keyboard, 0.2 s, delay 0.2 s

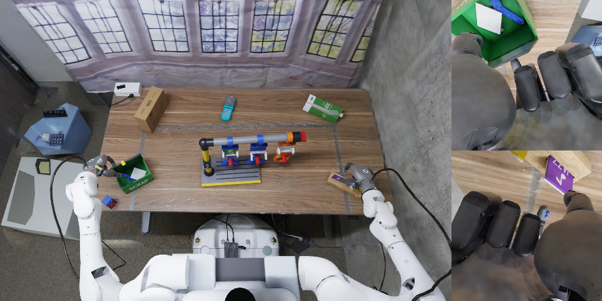R 523 1283 476, -17 96 20, -58 7 -81, 27, tips -52 -142 238, -50 -179 238, -21 -141 139, -5 -146 136, 10 -155 126. L -508 1198 473, 22 98 -2, -64 16 75, 49, tips -51 134 230, -51 195 230, -19 148 133, 3 148 132, 18 157 122. Camera 1387, -2 90 43, 100 2 0

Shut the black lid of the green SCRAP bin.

R> x1 L> d9 f20 s15 x1
